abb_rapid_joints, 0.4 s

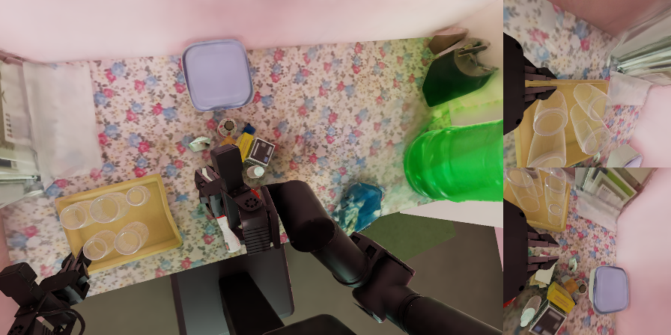R joints -2 0 39 -111 -65 59 -68, 336 99 153, 49 26 -83, 22 -96 -17, 18. L joints 45 17 29 -116 27 49 -21, 197 420 32, 52 -14 -84, 11 -97 22, 12. Camera 327 145 782, 1 -24 -97, -18 -96 24
T_ROB_R: MoveAbsJ [-2.4,-0.3,39.0,-111.2,-65.1,58.7,-67.5], vmax, fine, tool0;
T_ROB_R: g_MoveTo 18.4;
T_ROB_L: MoveAbsJ [44.9,17.1,29.4,-116.2,27.0,49.5,-20.6], vmax, fine, tool0;
T_ROB_L: g_MoveTo 11.6;

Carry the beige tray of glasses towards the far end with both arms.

T_ROB_R: MoveAbsJ [-7.8,0.0,49.3,-101.5,-67.1,47.3,-67.8], vmax, fine, tool0;
T_ROB_L: MoveAbsJ [47.1,14.5,27.6,-119.6,29.0,49.3,-15.3], vmax, fine, tool0;
T_ROB_L: g_MoveTo 9.2;
